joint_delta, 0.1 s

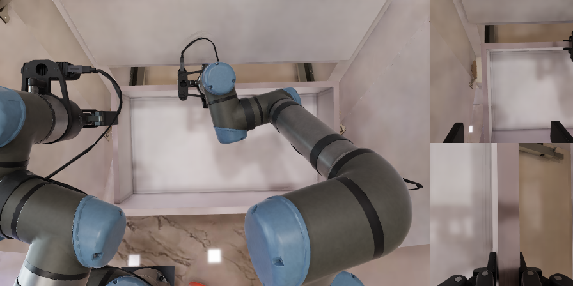R joints 106 -69 107 -158 -90 -76, 619 69 325, 49 17 -86, 87 0 50, 22. L joints 71 -126 111 -101 -81 -17, 373 302 596, 47 -2 -88, -2 -100 1, 88. Camera 67 40 1170, 39 0 -92, -3 -100 -1

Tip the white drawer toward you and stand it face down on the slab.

R505477513499497503479
